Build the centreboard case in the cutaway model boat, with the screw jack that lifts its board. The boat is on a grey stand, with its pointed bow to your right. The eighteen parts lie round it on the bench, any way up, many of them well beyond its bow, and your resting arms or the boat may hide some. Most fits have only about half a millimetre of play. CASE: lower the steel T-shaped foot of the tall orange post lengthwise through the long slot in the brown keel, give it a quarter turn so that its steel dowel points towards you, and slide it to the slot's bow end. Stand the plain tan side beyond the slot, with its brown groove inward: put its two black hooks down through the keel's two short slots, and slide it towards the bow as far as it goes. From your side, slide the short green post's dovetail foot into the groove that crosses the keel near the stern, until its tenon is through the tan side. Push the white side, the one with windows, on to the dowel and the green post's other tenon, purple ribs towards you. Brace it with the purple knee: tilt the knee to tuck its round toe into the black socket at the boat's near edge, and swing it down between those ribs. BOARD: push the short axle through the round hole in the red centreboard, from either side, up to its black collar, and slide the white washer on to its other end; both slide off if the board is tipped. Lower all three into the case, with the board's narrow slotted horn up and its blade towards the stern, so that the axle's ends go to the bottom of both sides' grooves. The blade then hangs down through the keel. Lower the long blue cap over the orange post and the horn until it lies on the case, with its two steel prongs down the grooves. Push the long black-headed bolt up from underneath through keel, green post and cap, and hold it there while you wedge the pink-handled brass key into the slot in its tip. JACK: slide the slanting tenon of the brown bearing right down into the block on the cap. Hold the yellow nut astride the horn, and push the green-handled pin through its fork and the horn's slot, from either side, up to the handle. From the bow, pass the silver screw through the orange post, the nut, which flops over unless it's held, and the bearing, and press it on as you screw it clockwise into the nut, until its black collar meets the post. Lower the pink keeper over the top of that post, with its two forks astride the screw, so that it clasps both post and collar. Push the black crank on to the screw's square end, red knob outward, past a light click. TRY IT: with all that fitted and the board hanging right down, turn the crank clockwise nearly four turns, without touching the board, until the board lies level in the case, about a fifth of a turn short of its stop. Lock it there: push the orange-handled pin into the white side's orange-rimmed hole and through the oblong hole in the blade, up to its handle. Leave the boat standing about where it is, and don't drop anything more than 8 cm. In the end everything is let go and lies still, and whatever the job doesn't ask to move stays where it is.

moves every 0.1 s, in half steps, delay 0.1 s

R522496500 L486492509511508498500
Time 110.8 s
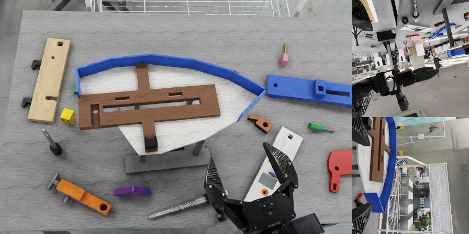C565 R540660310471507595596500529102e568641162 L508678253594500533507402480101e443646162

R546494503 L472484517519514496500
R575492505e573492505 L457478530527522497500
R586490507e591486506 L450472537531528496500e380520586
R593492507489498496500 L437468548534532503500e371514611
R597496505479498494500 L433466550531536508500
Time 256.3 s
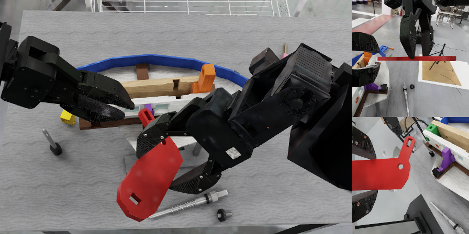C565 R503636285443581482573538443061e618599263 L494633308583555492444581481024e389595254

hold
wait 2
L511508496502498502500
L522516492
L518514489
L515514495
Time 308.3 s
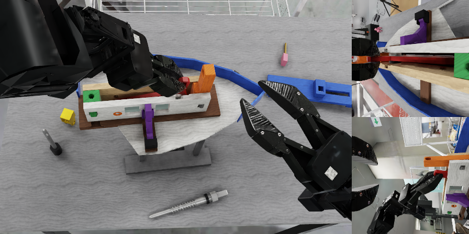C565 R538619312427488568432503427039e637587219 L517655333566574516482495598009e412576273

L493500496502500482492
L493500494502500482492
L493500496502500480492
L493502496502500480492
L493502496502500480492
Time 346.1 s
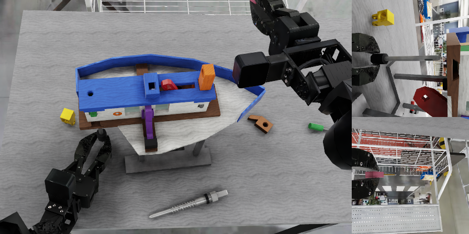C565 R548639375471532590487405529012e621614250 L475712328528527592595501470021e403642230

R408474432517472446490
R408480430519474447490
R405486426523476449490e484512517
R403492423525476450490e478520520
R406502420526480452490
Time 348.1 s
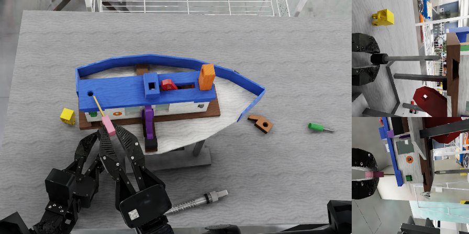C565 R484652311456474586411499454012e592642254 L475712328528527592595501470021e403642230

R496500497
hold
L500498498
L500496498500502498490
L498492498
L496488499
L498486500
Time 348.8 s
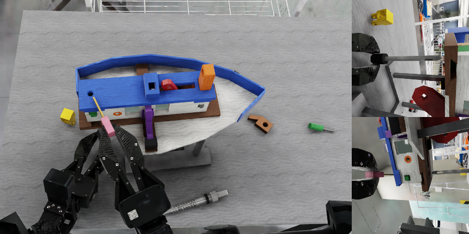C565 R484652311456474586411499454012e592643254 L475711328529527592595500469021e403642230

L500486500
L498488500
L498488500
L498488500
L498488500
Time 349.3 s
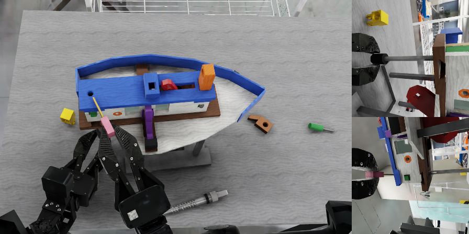C565 R484653311455474586411499454012e592643254 L475708328530527592595500469021e401640230

L498490500
L498494500
hold
hold
L498498500500500502505
L498498498
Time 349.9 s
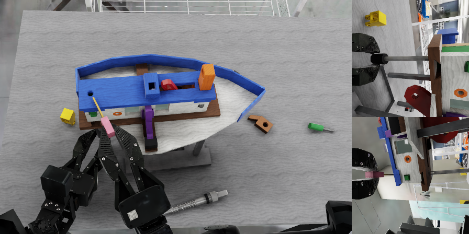C565 R484653311455474586411499454012e592643254 L475707328529527592595500469021e400639230

L500494498
L500490498
L500488500
L500488500
L500488500
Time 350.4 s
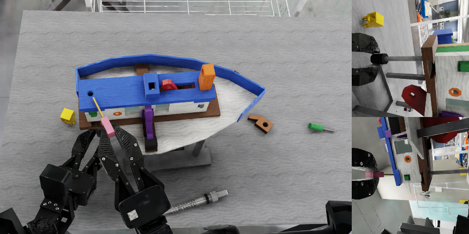C565 R484653311455474586411499454012e592643254 L475704328529527592595501469021e398638230

L500488500
L500488498
L500488498
L500490500
L500490500
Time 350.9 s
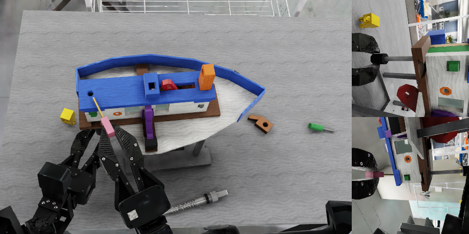C565 R484653311455474586411499454012e592643254 L475701328529527592595501469021e397637230

L500488500
L500488500
L500494500
hold
hold
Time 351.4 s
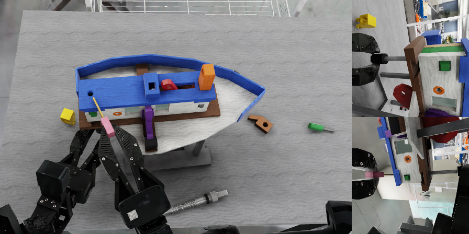C565 R484653311455474586411499454012e592643254 L475699328529527592595501469021e395635231

hold
L500492500
L500484500
L500480500498500500500
L500480500
L500478500
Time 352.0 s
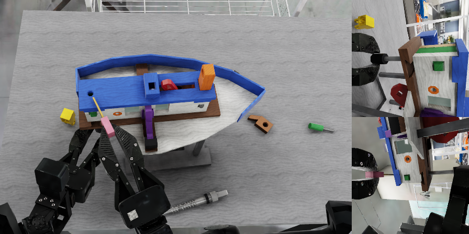C565 R484653311455474586411499454012e592643254 L475696328529528591595501469021e394634231

L500478502
L500480502
L500478502
L500480502
L502478502
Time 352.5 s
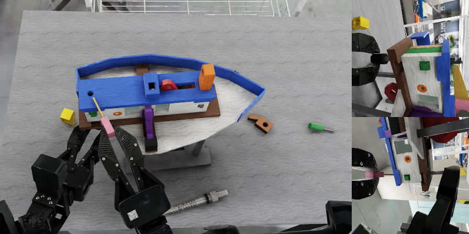C565 R484653311455474586411499454012e592643254 L475692328529528591595501469021e392631231

L500486502
L500492502
hold
hold
L500492500
L500486500
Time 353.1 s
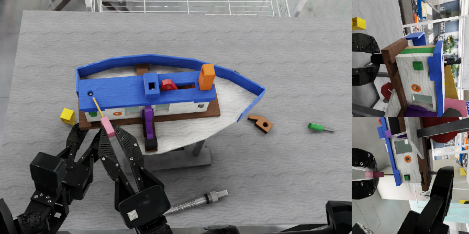C565 R484653311455474586411499454012e592643254 L475689328529528591595501469021e391630231

L500482502
L500482502
L500484502
L500484502
L500486500
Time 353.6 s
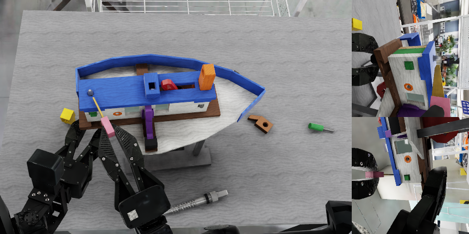C565 R484653311455474586411499454012e592643254 L475686328529528591595501469021e389628231

L500486500
L500490500
L500492502
L500492502
L500492502
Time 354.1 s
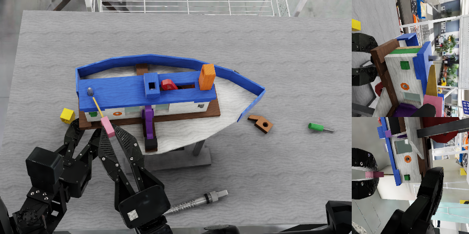C565 R484653311455474586411499454012e592643254 L475684328529529591595501469021e389627231

L500492502
L500492502
L500492502
L500492502
L500492502
L500492502
L500492502
L500492502
L500492502
L500492502
L500492502
L500496502502500498507
L500498500
L500498500507500497500
L500498500511500496500
L500500500511500496500
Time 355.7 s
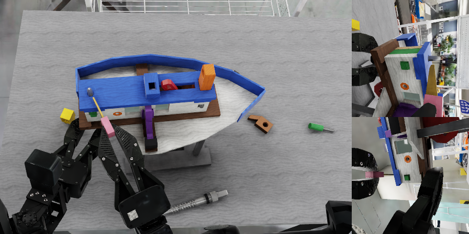C565 R484653311455474586411499454012e592643254 L475684328530526592595501469021e389628230

L500502500511500496500
L500502498513500497500
L500502498511498496500
L500500498507498497500
L500500498
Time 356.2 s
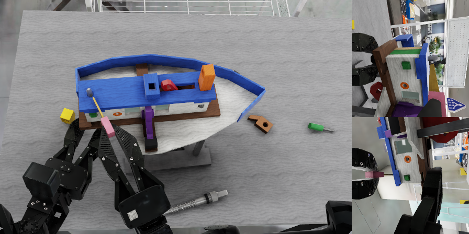C565 R484653311455474586411499454012e592643254 L475683328530515594595500469021e392632229

L500498500
L500496500
hold
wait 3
R500502502 L500498500500500500490
R497502504
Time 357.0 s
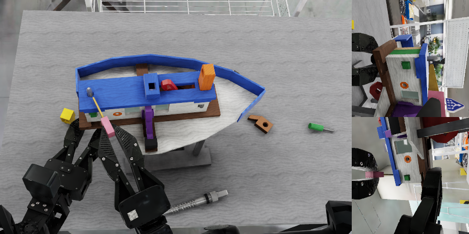C565 R484653311455474586411499454012e592643254 L475683328530515594595500470021e392632229

R495502503500502498490
R495502503
R496500507
R496500511e491492514
R496500507e493492515
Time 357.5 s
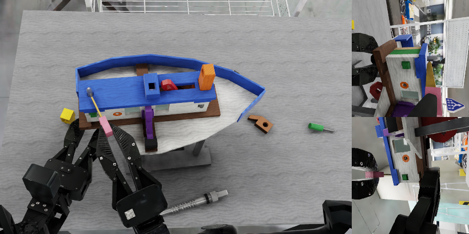C565 R483653311456474586411500454012e591643255 L475683328530515594595501470021e392632229

hold
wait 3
R502498502
hold
R499498504
R499498506
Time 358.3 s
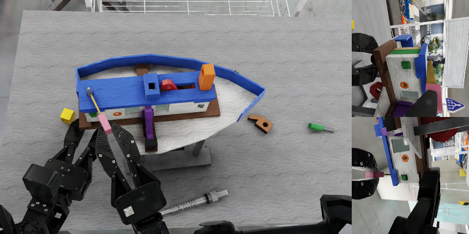C565 R482653312456474586411500454012e590642257 L475683328530515594595501470021e392632229

R497498505
R496498507
R496498507e493492515
R498498508e493492515
R496498507
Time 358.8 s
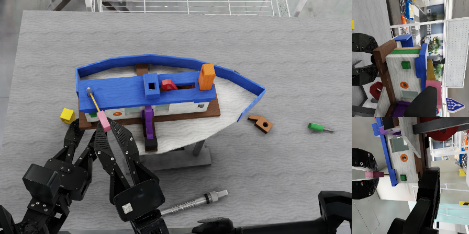C565 R482653314456474586411500454012e589642258 L475683328530515594595501470021e392632229

R496500507
R499500506
hold
hold
hold
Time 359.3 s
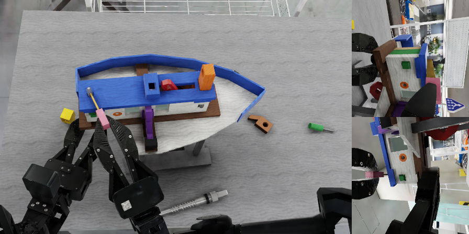C565 R481653315456474586411500454012e588641259 L475683328530515594595501470021e392632229

R497498504
R496498507
R496500511
R496500511
R496500509
R496498509
R496500509
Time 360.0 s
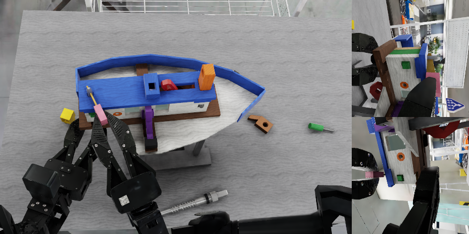C565 R480654317456474586411500454012e587641260 L475683328530515594595501470021e392632229

R496500509
R496500507
R497498505
hold
hold
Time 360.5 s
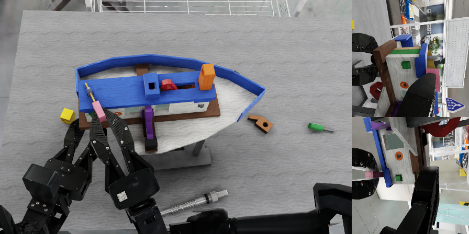C565 R479654318456474586411500454012e586641260 L475683328530515594595500470021e392632229

hold
hold
R499500504
R497500504
R497500505
R497500505
R497500504
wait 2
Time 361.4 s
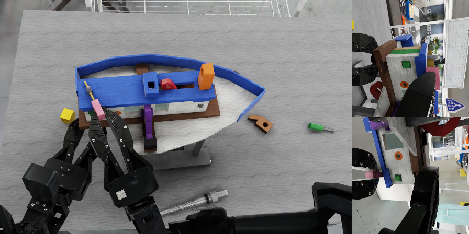C565 R479654319456474586411500454012e585641260 L474683328530515594595500470021e392632229

hold
R500500502500500500514 L502500498500502500516
R500500500500500500513 L502500498500502500516
R503500495500500500511 L498504489498500500513
R507506485 L491506482498498500506
R513510478 L490514469
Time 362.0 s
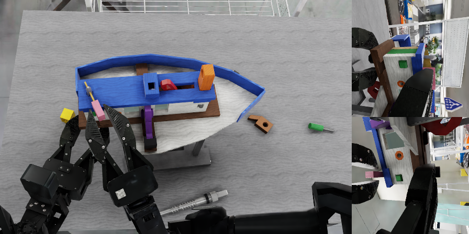C565 R479653319456474586411499454023e585641260 L474681328530513594595500469034e391632229

R513514476 L491518465
R511512478 L490520467
R508508483 L493520476
R507508487 L494520478
R507508487 L494518478
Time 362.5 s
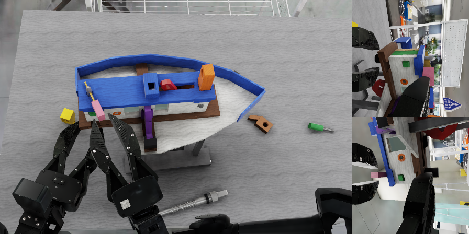C565 R481654315456474586411499454024e587642259 L473681322530513594595500470035e390631226

R507510485 L495520476
R507510485e503494505 L494520478
R509510486e503494507 L494520478
R505506487 L493518482
R502504490 L497518487
